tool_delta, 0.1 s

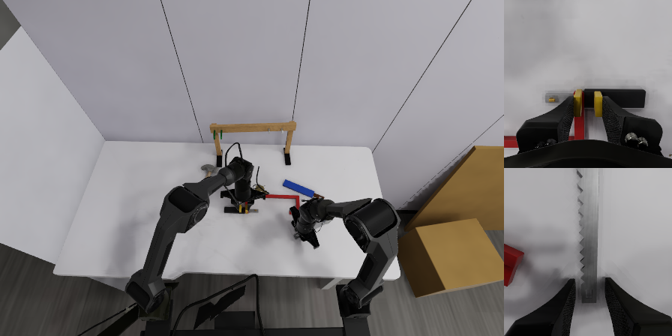R 176 1003 343, 0 100 -1, 46 -1 -89, 32. L -40 977 441, -1 98 -20, -100 0 4, 32. Camera 1015, -1 85 53, 100 1 0

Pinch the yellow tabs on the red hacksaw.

R500500500500500500501 L501500503500501500491
